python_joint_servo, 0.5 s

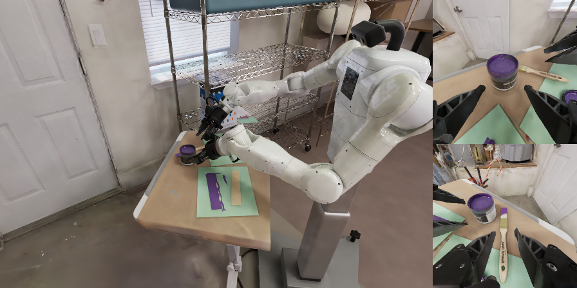R joints -52 -48 47 -78 40 38 21, 596 -173 73, 59 44 -68, 59 -80 0, 37. L joints 64 -83 -55 -79 -20 45 4, 573 -34 54, 69 -38 -62, -49 -87 -1, 84. Camera 386 803 666, 11 -83 -54, -99 -13 0
right.servo_j([-0.912, -0.830, 0.822, -1.360, 0.692, 0.659, 0.358])
right.gripper.move(0.037)
left.servo_j([1.122, -1.449, -0.963, -1.387, -0.356, 0.780, 0.063])
left.gripper.move(0.084)

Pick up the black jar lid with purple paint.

right.servo_j([-0.924, -0.742, 0.904, -1.469, 0.754, 0.642, 0.392])
right.gripper.move(0.061)
left.servo_j([0.983, -1.322, -0.749, -1.589, -0.778, 1.041, 0.294])
left.gripper.move(0.085)
